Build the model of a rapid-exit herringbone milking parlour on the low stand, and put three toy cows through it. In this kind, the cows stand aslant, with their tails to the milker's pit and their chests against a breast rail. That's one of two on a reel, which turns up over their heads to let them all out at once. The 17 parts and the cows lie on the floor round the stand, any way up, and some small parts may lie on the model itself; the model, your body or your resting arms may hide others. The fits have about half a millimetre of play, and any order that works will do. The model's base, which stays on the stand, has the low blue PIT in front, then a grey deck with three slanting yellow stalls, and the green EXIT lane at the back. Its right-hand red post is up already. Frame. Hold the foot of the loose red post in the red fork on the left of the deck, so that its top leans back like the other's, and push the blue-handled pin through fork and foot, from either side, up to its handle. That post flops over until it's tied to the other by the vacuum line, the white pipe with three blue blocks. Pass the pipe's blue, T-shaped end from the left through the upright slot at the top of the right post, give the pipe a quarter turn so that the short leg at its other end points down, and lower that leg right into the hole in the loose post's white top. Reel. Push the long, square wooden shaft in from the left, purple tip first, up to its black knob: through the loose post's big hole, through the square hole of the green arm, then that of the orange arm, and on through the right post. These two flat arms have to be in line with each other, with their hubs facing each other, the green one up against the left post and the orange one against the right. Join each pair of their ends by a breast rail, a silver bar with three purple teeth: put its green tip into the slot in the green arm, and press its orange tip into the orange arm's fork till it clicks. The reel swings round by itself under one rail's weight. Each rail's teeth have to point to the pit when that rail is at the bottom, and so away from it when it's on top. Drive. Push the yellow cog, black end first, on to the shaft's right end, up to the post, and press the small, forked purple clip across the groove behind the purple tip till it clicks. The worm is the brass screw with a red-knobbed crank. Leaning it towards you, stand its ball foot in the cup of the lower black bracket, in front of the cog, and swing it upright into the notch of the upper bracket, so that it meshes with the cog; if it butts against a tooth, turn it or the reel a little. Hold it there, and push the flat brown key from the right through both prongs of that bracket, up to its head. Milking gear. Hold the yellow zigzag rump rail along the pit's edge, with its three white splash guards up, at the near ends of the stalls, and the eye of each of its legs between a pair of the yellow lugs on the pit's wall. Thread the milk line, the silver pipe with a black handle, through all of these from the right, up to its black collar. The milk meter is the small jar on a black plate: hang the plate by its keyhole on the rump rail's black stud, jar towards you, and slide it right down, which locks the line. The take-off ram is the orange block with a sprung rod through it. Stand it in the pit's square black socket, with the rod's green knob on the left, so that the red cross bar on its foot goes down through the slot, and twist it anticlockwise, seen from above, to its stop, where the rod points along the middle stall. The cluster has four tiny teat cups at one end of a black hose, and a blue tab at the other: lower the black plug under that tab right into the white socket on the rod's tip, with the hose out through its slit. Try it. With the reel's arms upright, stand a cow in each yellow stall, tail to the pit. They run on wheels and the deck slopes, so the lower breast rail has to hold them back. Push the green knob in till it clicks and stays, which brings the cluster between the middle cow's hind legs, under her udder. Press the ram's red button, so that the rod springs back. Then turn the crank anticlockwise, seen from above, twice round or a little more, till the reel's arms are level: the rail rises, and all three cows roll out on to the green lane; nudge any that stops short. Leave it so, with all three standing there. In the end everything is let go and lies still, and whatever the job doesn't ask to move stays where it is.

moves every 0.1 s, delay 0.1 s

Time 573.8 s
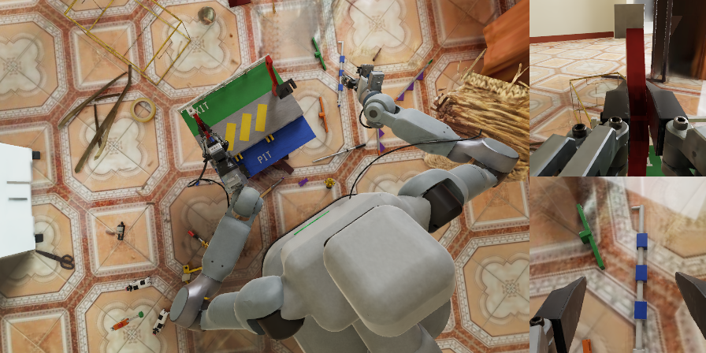C587 R580831370490575566599512502067e658745271 L444770312449498586586501551012e446758165

R503542501500503496500e478527494
R502543500499503496500e476527494
R501543499499503496500
R502540500500502496500
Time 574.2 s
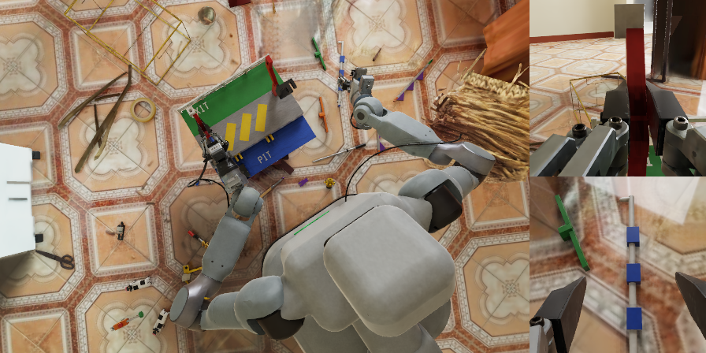C587 R580847374498573568600507496067e648757270 L444770312449498586586501551012e446758165

R501529496499501497500
R502525495499501497500
R500525497
R499526495499501498500
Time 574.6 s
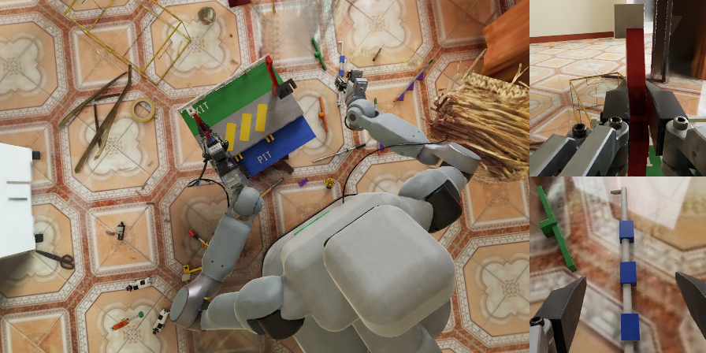C587 R581856376502572570600504494067e642762270 L444770312449498586586501551012e446758165

R501522495
R499519494
R500516495499500498500
R499514495
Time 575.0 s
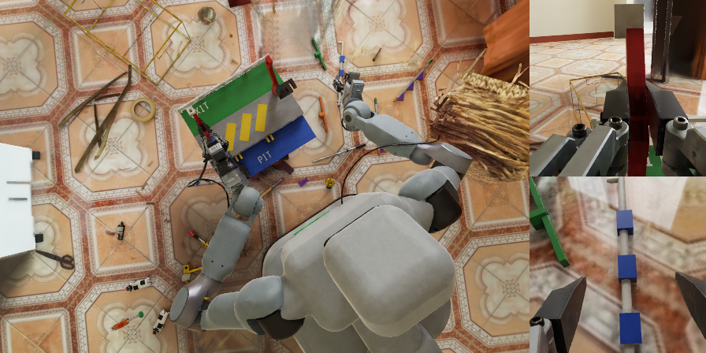C587 R581862377504571570600502492067e638765270 L444770312449498586586501551012e446758165

R499514493
R500514494499500498500
R499514494
R499512493
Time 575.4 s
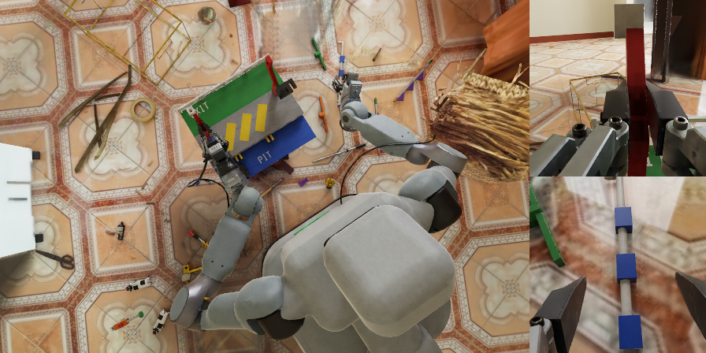C587 R581865378505570571600501492067e635767271 L444770312449498586586501551012e446758165

R500509493
R498507493
R498507492
R498506492
